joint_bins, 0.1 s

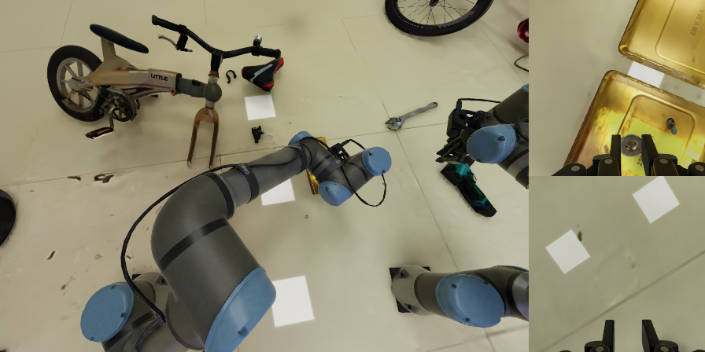R joints -85 -83 -118 -70 89 -60, 421 -548 180, -1 0 -100, 91 -42 -1, 26. L joints -142 -135 -73 -62 106 -85, 408 -180 33, 25 16 -96, 54 -84 0, 20. Camera 108 74 817, 37 -2 -93, -2 -100 1

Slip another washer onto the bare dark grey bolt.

128 128 128 128 128 128 76 133 129 127 127 116 133 29
